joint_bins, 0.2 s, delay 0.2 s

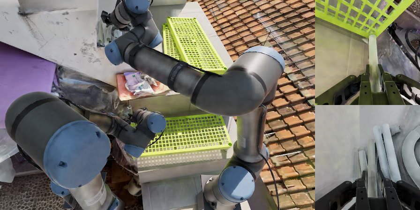R joints -40 -112 -75 -34 86 52, 640 214 518, 55 53 -65, 11 -81 -57, 27. L joints -124 -100 -142 -12 134 111, 364 127 179, 55 47 -69, -65 76 0, 19. Camera -153 -29 1019, 57 2 -82, 3 -100 0

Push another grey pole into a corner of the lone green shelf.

128 128 128 129 128 128 79 128 128 128 128 128 128 1
